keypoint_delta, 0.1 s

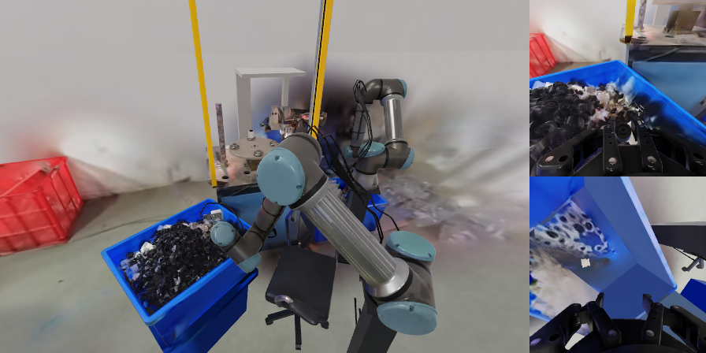R 606 908 1479, -45 88 -12, -37 -30 -88, 70. L -204 748 786, -23 66 71, 95 -1 31, 31. Camera 1325, 0 51 86, 100 0 0

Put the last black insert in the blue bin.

R500500500498498496502501504 L500495499539499513460499487
